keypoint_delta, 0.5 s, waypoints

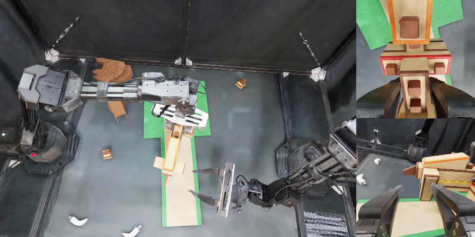R 57 723 144, -98 2 21, 19 -27 94, 48. L 10 699 302, -4 100 2, 96 4 -27, 31. Camera 867, 1 90 44, 100 -1 0

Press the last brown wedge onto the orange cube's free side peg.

R554506488503516513506533507 L512505449464498486525501472
